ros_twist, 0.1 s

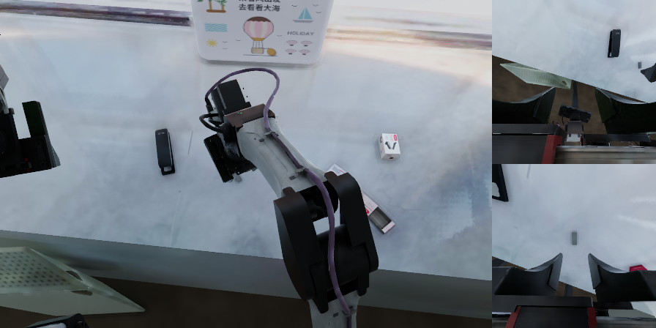R 393 -20 57, 27 17 -95, 55 -83 1, 56. L 265 316 267, 52 17 -83, 30 -95 0, 86. Camera 35 -72 770, 47 5 -88, 11 -99 0

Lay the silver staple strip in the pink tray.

right_twist: {linear: {x: 0.049, y: 0.036, z: -0.056}, angular: {x: 0.01, y: -0.02, z: 0.06}}
right_gripper: {position: 0.039}
left_twist: {linear: {x: 0.000, y: 0.000, z: 0.000}, angular: {x: 0.00, y: 0.00, z: 0.00}}
left_gripper: {position: 0.087}
